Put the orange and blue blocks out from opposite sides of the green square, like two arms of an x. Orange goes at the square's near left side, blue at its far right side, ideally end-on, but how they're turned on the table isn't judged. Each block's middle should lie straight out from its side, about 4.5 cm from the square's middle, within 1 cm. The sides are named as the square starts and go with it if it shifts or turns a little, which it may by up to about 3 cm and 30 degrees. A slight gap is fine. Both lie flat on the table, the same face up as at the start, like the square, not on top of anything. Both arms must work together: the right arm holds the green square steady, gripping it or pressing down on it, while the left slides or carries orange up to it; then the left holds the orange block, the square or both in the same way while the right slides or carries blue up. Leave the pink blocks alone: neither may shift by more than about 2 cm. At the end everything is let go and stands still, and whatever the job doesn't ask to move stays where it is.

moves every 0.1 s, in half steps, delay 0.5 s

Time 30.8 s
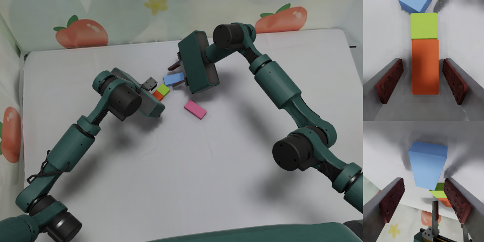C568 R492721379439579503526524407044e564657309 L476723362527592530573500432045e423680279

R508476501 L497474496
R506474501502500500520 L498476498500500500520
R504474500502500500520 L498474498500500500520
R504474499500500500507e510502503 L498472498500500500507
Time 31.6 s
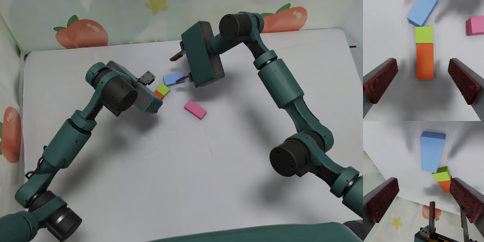C568 R494711379439579504526525407058e563658307 L475714361527592530573500432058e423678281

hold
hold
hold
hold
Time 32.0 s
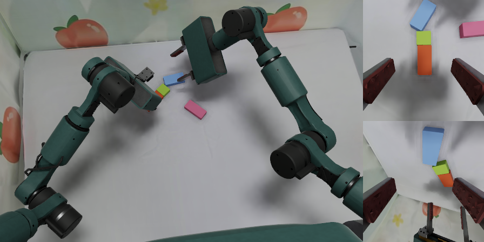C568 R495706378439579503527525407065e564658307 L475708360527592530573501431065e423677283

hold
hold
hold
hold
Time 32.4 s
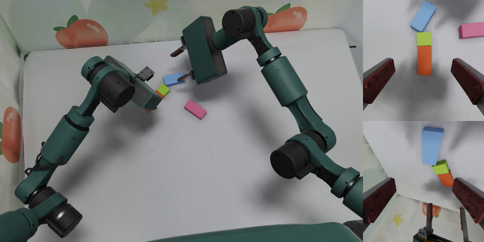C568 R495706378439579503527525407065e564658307 L475707360527592530573501431065e423677283

hold
hold
hold
hold
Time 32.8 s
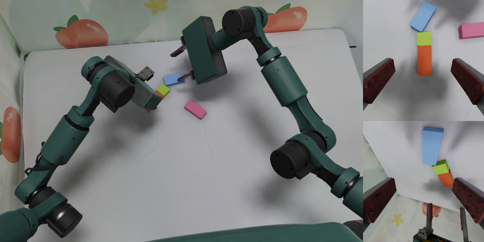C568 R495706378439579503527525407065e564658307 L475707360527592530573501432065e423677283

hold
hold
hold
hold
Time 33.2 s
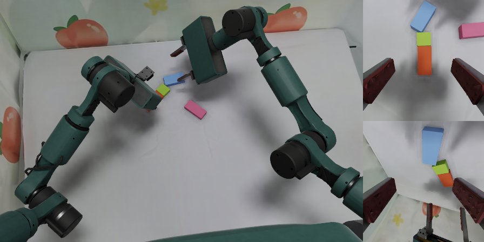C568 R495706378439579503527525407065e564658307 L475707360527592530573501432065e423677283

done
